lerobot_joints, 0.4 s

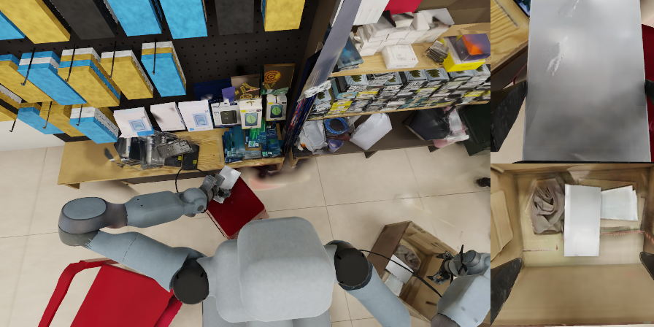R joints -134 52 104 82 159 -14 80, -91 -749 297, -5 -8 -100, -73 68 -1, 101. L joints 129 30 -58 -130 -99 13 -28, 377 150 314, 42 -31 -85, -60 -80 -1, 94. Camera 52 55 1445, 35 -2 -94, -10 -100 -1
{"right_j1.pos": -133.5, "right_j2.pos": 52.2, "right_j3.pos": 103.5, "right_j4.pos": 82.2, "right_j5.pos": 158.7, "right_j6.pos": -13.6, "right_j7.pos": 79.6, "right_grip.pos": 99, "left_j1.pos": 128.7, "left_j2.pos": 30.1, "left_j3.pos": -57.6, "left_j4.pos": -130.1, "left_j5.pos": -99.0, "left_j6.pos": 12.9, "left_j7.pos": -27.5, "left_grip.pos": 93}

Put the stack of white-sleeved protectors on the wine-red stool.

{"right_j1.pos": -133.5, "right_j2.pos": 52.2, "right_j3.pos": 103.5, "right_j4.pos": 82.2, "right_j5.pos": 158.7, "right_j6.pos": -13.6, "right_j7.pos": 79.6, "right_grip.pos": 100, "left_j1.pos": 130.8, "left_j2.pos": 29.5, "left_j3.pos": -52.7, "left_j4.pos": -134.9, "left_j5.pos": -79.9, "left_j6.pos": 15.2, "left_j7.pos": -19.1, "left_grip.pos": 79}
